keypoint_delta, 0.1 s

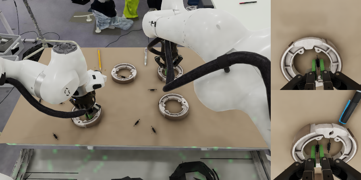R 143 688 711, 2 97 -22, 100 -1 5, 6. L -208 690 468, 0 100 0, 91 0 -42, 6. Camera 705, -2 75 66, 100 2 0

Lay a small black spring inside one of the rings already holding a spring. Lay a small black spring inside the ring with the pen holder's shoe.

R500500500504500500496500500 L500500500496500503504500499
